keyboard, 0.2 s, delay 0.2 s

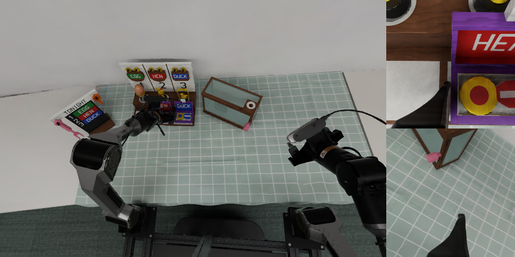R 266 602 212, -8 79 60, 85 -26 46, 66. L -218 818 422, 4 87 50, 100 0 -7, 80. Camera 850, -9 91 40, 100 9 0

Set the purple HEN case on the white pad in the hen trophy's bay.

L> z12
